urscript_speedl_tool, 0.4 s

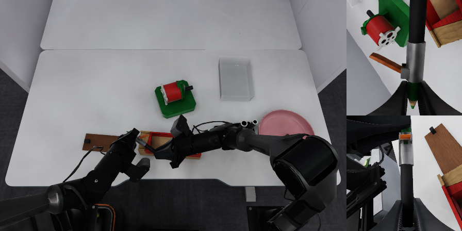R -46 739 200, -90 43 -11, 20 61 77, 11. L -130 702 243, 22 60 77, -57 72 -40, 10. Camera 876, 0 91 41, 100 0 0

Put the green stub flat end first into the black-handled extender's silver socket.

speedl(in_tool([-0.001, -0.005, 0.003, 0.01, -0.01, -0.01]), a=5) # right
rq_move(255) # right
speedl(in_tool([0.007, -0.003, 0.000, 0.01, 0.03, 0.02]), a=5) # left
rq_move(165) # left
